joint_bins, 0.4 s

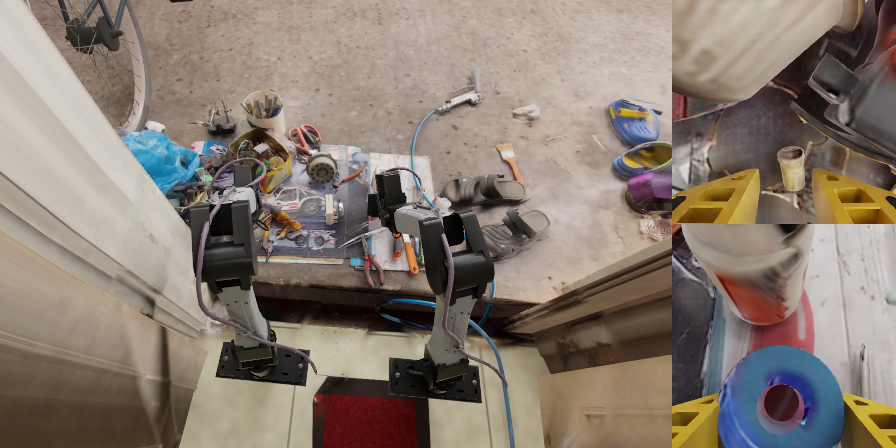R joints 19 114 63 1 11 12, 465 -73 27, 66 2 -75, 5 -100 1, 50. L joints 13 108 62 -30 -19 -51, 351 338 15, 16 38 -91, 92 -39 -1, 26. Camera -132 33 924, 50 3 -87, 9 -100 2

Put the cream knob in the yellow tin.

128 128 128 129 128 127 22 129 130 131 122 130 125 68
